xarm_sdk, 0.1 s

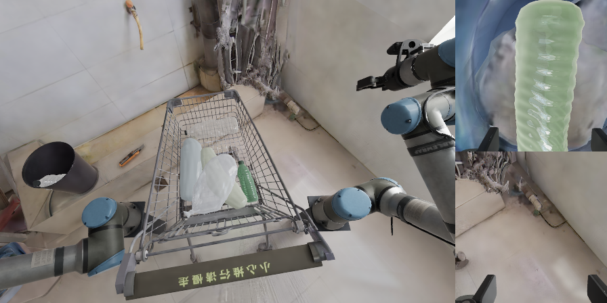R 372 -544 842, 49 -1 -87, -3 -100 0, 87. L -229 1134 279, 30 -2 -96, 57 81 16, 88. Camera -149 -21 1429, 44 0 -90, -3 -100 -2
right.set_servo_cartesian([372.0, -543.5, 842.3, -179.9, -29.1, -1.9])
right.set_gripper_position(847)
left.set_servo_cartesian([-229.2, 1134.0, 278.8, 170.3, 14.3, 142.4])
left.set_gripper_position(850)

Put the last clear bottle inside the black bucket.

right.set_gripper_position(848)
left.set_servo_cartesian([-229.7, 1133.7, 283.9, 170.4, 14.2, 142.4])
